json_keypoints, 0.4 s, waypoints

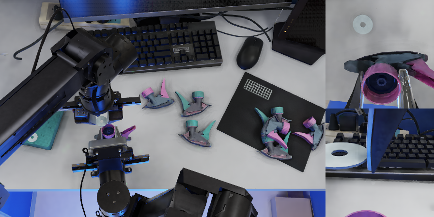R 303 48 95, 99 11 -4, 12 -99 5, 31. L 310 60 156, 0 0 -100, 9 -100 0, 24. Camera -8 -12 870, 43 -8 -90, -3 -100 7
{"right": {"points": [184.4, 34.1, 100.6, 300.5, 73.2, 94.2, 306.5, 22.3, 96.8]}, "left": {"points": [310.0, 60.5, 276.1, 311.5, 38.0, 156.2, 307.7, 82.1, 156.0]}}

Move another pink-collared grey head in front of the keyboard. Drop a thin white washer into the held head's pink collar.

{"right": {"points": [183.0, 41.5, 103.8, 300.3, 73.0, 101.5, 304.4, 35.4, 102.0]}, "left": {"points": [306.3, 58.7, 280.7, 307.6, 39.0, 160.7, 303.6, 78.2, 160.7]}}
